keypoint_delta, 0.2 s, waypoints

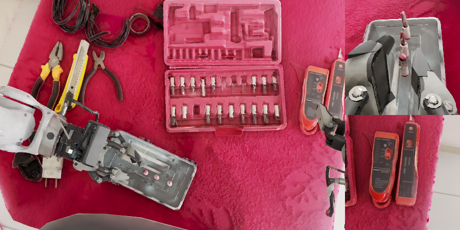R 301 793 174, 9 59 81, 99 0 -11, 121. L -59 885 84, 93 16 -34, -35 9 -93, 12. Camera 956, 0 98 20, 100 0 0

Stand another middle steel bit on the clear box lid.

L499473514492526497492522487
